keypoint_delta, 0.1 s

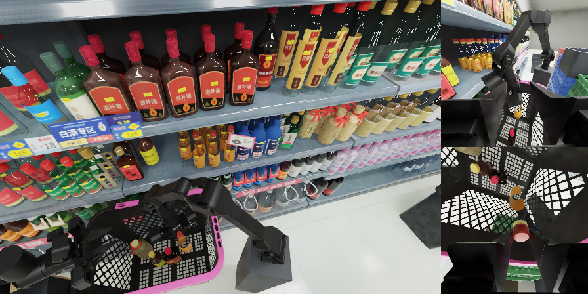R -170 801 219, 19 94 -30, 86 -1 51, 22. L -328 577 153, 84 17 52, 53 -1 -85, 40. Camera 736, 0 75 66, 100 0 0

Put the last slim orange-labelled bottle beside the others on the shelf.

R498430520487500505454500469 L504502502497498508499497499
